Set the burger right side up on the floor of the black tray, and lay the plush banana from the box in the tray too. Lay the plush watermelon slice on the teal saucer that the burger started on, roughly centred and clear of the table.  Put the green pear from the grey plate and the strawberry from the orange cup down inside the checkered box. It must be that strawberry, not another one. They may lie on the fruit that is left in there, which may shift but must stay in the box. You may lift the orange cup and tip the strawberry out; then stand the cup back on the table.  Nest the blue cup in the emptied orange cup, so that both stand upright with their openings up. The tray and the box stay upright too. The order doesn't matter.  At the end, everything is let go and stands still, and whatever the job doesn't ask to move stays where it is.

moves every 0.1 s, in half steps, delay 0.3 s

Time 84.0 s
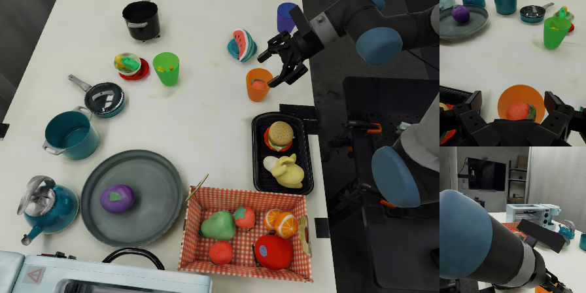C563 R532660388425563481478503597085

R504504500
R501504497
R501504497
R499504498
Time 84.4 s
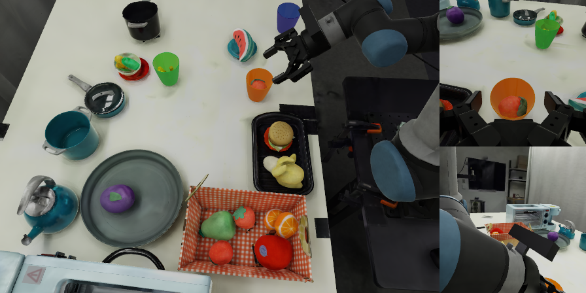C563 R535660391422560484480500598085

hold
hold
hold
hold
hold
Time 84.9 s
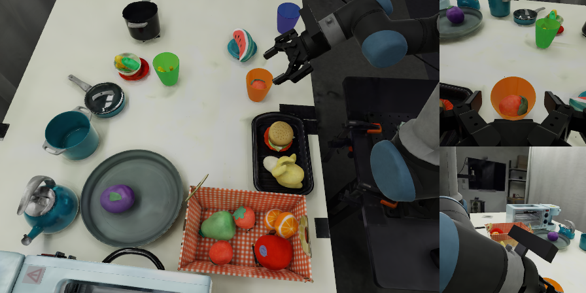C563 R535661391422560484480500598085

R495508498
R490518498
R486524498
R483528497
R483528497
R485528496
R487526495
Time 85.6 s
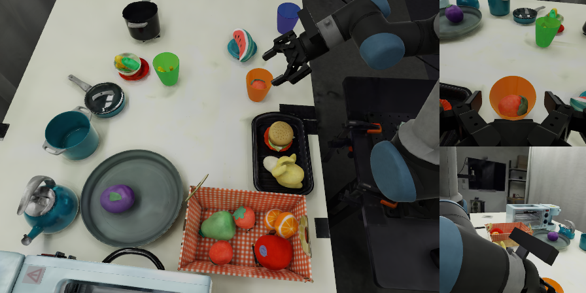C563 R534663391422560484480500598085

R487524495
R488522497
R489520496
R489518496
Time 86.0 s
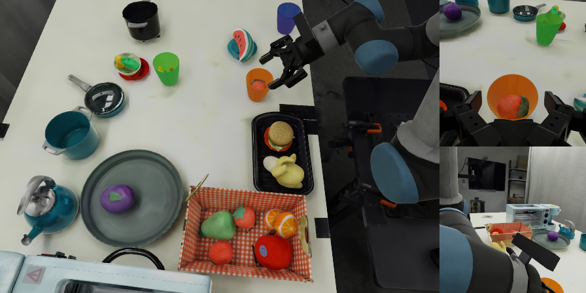C563 R533666391422560484480501598085

R490516498
R492512497
R493510499
R493508499
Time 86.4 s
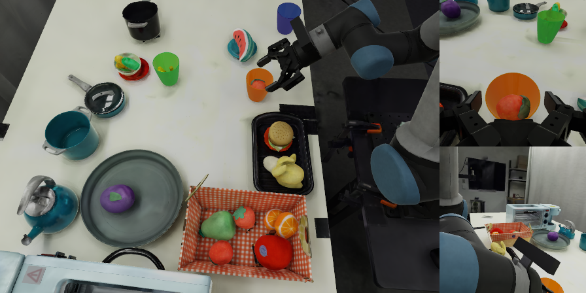C563 R531668390422560484480501598085

R493508499
R493508499
R494508501
R496506500
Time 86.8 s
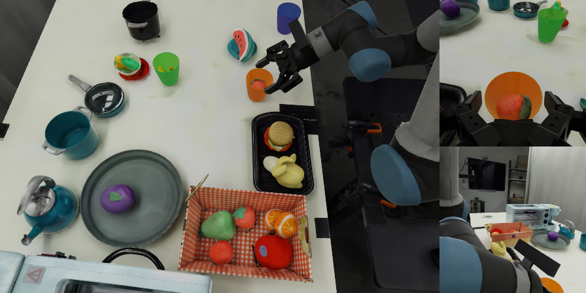C563 R530670390422560484480501598085

R496506500
R496506500
R494506501
R494506501
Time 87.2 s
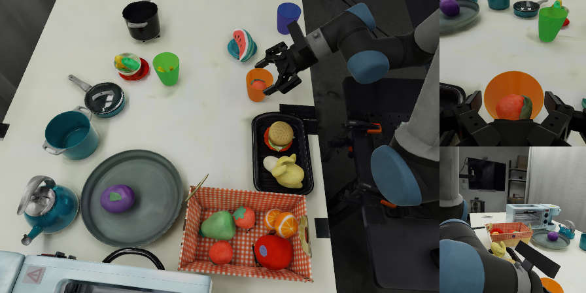C563 R530671390422560484480501598085

R494506501
R494506501
R496506500
R496506500
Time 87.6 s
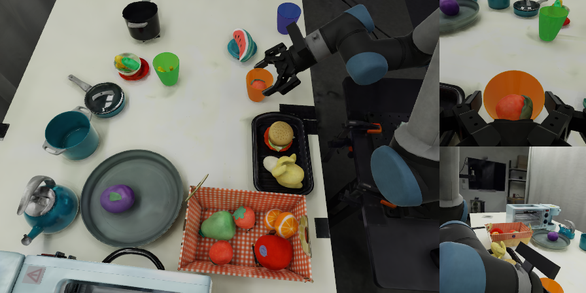C563 R529672390422560484480501598085

R496504502
R496504502
hold
hold
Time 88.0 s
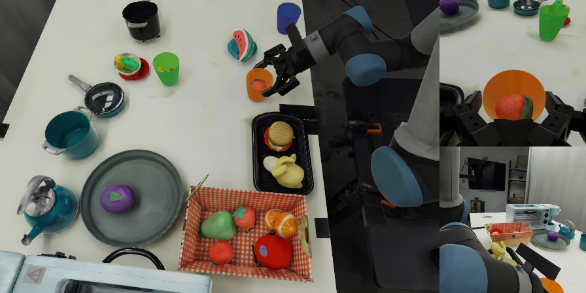C563 R529673389422560484480501598085

hold
hold
hold
R498498501501500502460
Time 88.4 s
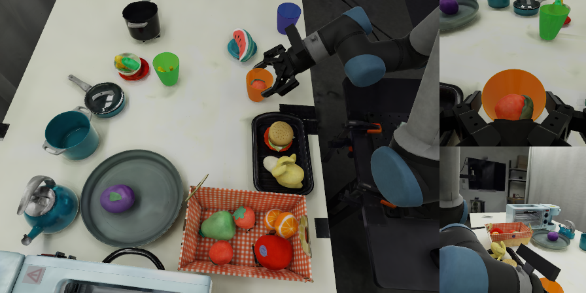C563 R529673389422560484480501598085

R500498500501500502460
R500498500500500500460
hold
R502500499500500500460
R502502499500500500460
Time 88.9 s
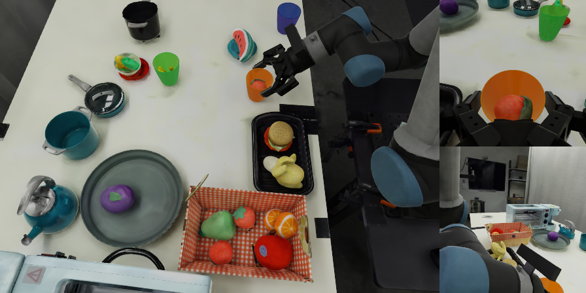C563 R529673390422560484480500598085

R502502499500500500460
hold
hold
hold
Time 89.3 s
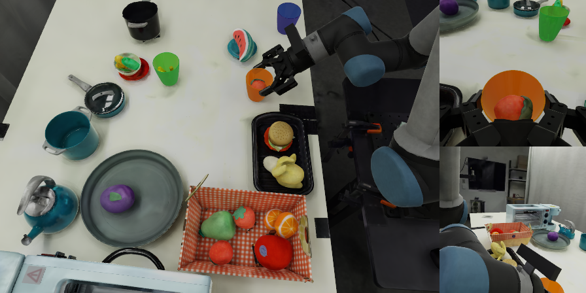C563 R528673390422560484480500598074

hold
R502480499
R501458497
R498426477502494495490
R495400456505486491490
R492386426508474485490
R487382402513466481490
R486380385514460478490
R483380375515456475490
